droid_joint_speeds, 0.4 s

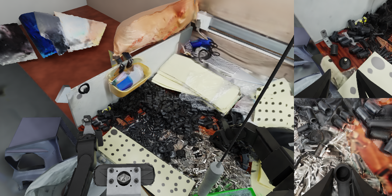R joints -39 50 48 -52 -69 41 45, 491 -387 33, 32 47 -82, 54 -81 -25, 29. L joints 11 -3 -12 95 0 20 -54, 498 184 70, 78 9 -62, 13 -99 1, 42. Camera -43 -21 855, 70 -5 -71, -3 -100 3

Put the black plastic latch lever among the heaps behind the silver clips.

[-0.06, 0.03, -0.03, -0.04, -0.08, -0.01, 0.14, 1.00, 0.00, 0.00, 0.01, -0.01, 0.01, 0.00, 0.00, 0.56]
